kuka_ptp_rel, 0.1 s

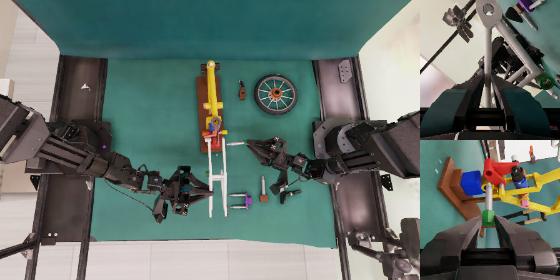R joints 29 19 65 56 -79 -85, -3 -119 98, 43 89 -13, 20 4 98, 16. L joints -27 10 45 -26 -46 148, -158 15 154, -14 -97 -20, 70 4 -71, 7. Camera -150 25 793, 22 -2 -97, 0 -100 2

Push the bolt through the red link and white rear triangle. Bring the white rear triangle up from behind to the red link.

R: PTP_REL {A1 -0.03, A2 -0.09, A3 0.01, A4 -0.03, A5 0.05, A6 -0.07}
R: GRIP(0.0)
L: PTP_REL {A1 0.45, A2 -0.07, A3 0.21, A4 0.51, A5 0.11, A6 -0.43}
L: GRIP(0.0)
